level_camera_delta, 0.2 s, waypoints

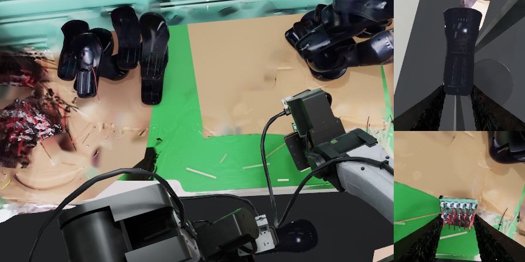R 154 813 286, 5 89 45, 92 -21 32, 54. L 19 925 90, 46 88 7, 24 -4 -97, 44. Camera 850, -9 93 36, 100 9 0

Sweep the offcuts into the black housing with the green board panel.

R501500499500501500460 L537496522509499482456
